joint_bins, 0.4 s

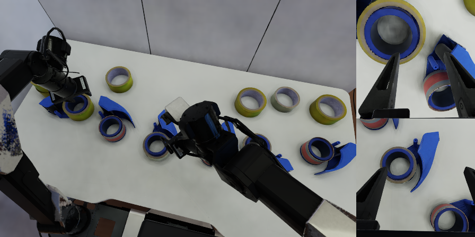R joints 55 111 -96 27 -3 -1, 282 57 183, 46 57 -68, 81 -59 5, 90. L joints 10 108 -90 55 0 -24, 351 394 99, 25 4 -97, 55 -83 10, 54. Camera 77 8 690, 41 10 -91, 23 -97 0

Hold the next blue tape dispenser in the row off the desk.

128 128 128 128 128 128 240 109 150 88 168 135 56 154
